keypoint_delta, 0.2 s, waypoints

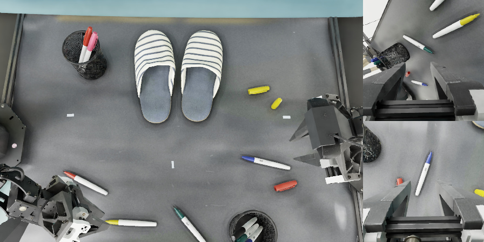R 219 613 124, -51 86 -6, -12 0 99, 31. L -160 646 -8, 65 71 -29, -48 67 57, 31. Camera 784, -1 96 28, 100 1 0

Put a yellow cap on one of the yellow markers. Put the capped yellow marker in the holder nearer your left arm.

R514513539491503525518503534 L504513486489511534478527502
